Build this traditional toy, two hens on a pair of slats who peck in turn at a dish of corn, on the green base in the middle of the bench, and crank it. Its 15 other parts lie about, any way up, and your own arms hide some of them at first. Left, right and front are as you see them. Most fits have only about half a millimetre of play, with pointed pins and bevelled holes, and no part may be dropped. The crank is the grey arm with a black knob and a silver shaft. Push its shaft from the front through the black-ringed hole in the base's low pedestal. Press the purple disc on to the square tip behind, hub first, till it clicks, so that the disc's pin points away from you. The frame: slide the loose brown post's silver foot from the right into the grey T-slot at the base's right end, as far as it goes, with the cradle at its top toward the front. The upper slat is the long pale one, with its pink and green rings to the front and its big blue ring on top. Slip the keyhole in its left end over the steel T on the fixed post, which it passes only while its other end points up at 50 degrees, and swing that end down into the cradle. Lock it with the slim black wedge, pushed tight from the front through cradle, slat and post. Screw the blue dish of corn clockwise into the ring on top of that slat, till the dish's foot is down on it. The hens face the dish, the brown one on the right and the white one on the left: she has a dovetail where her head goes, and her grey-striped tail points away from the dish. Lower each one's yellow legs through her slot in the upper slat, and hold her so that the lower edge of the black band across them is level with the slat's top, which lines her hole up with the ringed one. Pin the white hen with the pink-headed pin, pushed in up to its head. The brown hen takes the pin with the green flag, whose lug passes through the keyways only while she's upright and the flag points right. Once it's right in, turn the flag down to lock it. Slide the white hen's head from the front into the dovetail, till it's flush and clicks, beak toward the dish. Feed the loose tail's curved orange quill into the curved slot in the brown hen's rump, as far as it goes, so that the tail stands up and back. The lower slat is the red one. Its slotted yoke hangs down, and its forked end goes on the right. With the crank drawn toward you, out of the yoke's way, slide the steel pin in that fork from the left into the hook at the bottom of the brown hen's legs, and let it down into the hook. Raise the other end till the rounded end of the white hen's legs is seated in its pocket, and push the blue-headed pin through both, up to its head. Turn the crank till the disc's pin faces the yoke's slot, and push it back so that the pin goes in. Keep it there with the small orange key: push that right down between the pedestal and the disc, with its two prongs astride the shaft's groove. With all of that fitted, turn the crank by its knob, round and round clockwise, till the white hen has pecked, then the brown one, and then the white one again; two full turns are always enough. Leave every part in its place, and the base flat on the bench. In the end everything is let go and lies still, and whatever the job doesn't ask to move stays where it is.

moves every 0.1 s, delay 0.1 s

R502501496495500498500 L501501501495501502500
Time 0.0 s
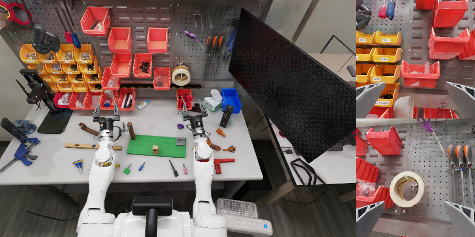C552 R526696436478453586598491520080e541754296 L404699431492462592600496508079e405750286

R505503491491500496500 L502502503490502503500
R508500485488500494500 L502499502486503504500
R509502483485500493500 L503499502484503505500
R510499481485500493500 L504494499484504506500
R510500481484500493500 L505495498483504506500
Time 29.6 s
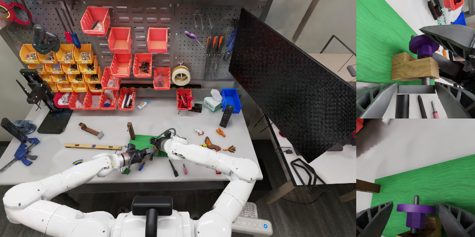C552 R473748393457572554584554496057e578692324 L473749377577543547550414497050e368681290

L504502493
L504502493
L504502493
L504502493
L504502493
L503502494
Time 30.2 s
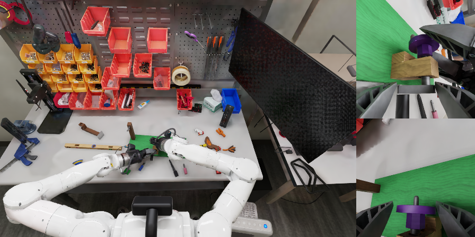C552 R473748393457572554584554496057e578692324 L473749377578542547549413496050e368681290

L503502495
L502502496
L502501497
L502501498
L502501498
L501501498
L501501498
L501501498
L501501498
L501501498
L501501498
L501501498
L501501498
L501501498500501500500
L501500499501502500500
L500500499
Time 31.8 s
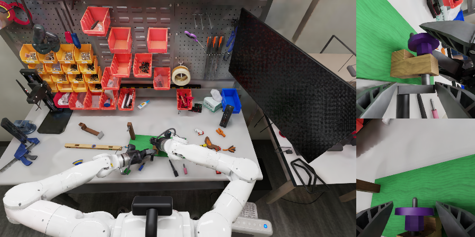C552 R473748393457572554584554496057e578692324 L473749376578542546549413496050e368681290

L500500500501502499500
L499500500501502499500
L499500500501502502500
L499500500501501504500
L499500500501501504500
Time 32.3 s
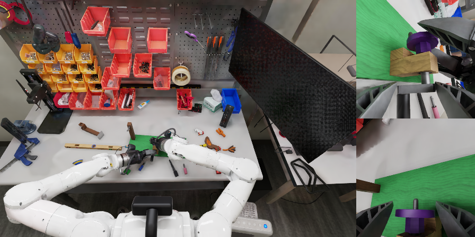C552 R473748393457572554584554496057e578692324 L473750376580542544549413493050e368681290

L499500499501500504500
L499500499500500500500
L500500498499500495500
L499500499499500495500
hold
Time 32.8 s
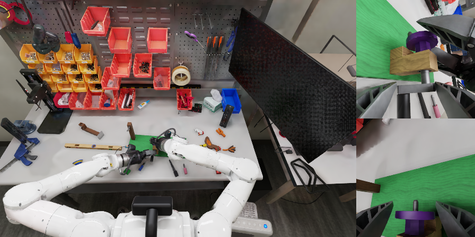C552 R473748393457572554584554496057e578692324 L473749375580541544549413492050e368681290

hold
hold
hold
L499500500500500500514
L499500500500500500509
L497501503
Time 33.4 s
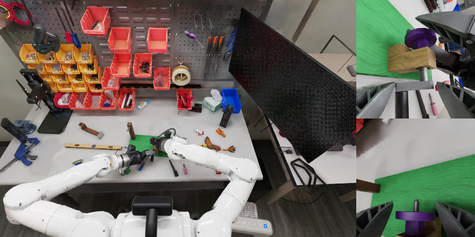C552 R473748393457572554584554496057e578692324 L474749374581540542548412492057e368681290

L496502504
L497502504
L498501502
L499501501
hold
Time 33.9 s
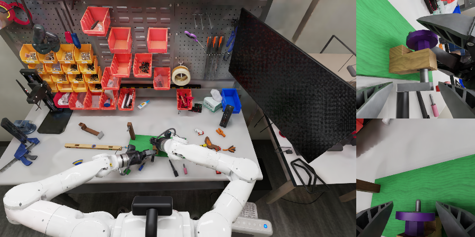C552 R473748393457572554584554496057e578692324 L473749375581541543548413492059e368682289

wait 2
R503495497 L489495495
R505490494 L478489489
R507487491 L474486489501503502479
R507486490 L476485491503506505479
R505491494 L476485498504510508488
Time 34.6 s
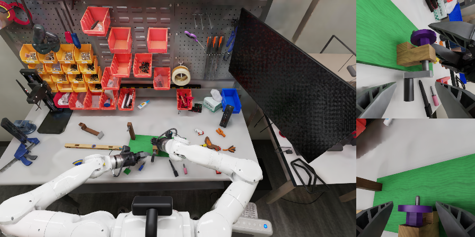C552 R475745391457572554584554496057e580691322 L465747370581543540550414491045e365685280

R501496498 L478486502505513510500
L478487505506514512500
L479488504505514512500
L479488505505514511500
L479488505505515511500
